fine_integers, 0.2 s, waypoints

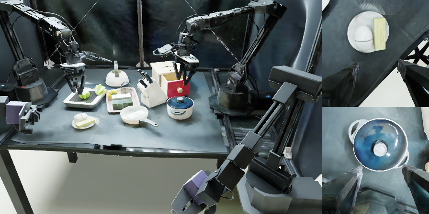R -73 -236 164, -7 15 -99, 90 44 0, 49. L -157 174 142, -18 -16 -97, -68 -69 24, 48. Camera -1017 -215 598, 86 6 -51, 7 -100 0
-7337,-23630,16374,-15925,-25414,-1306,4935,-15690,17444,14242,26976,-11131,-1580,4834

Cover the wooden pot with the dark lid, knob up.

-7353,-23351,16768,-15988,-25256,-1411,4980,-15688,17450,14253,26973,-11133,-1580,4739
